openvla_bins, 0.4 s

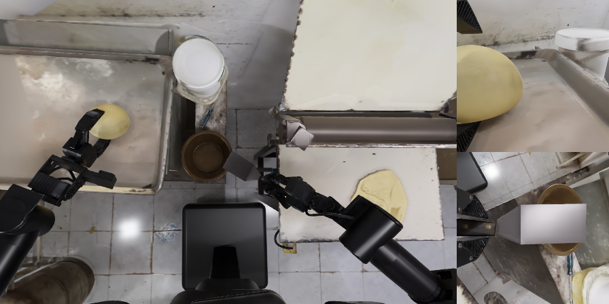R 133 100 830, -58 -22 79, 50 -86 13, 23. L -375 -104 764, 29 -79 54, -18 51 84, 103. Camera 931, 2 -11 -99

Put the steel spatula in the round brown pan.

92 119 128 116 142 147 0 126 134 127 128 128 128 254
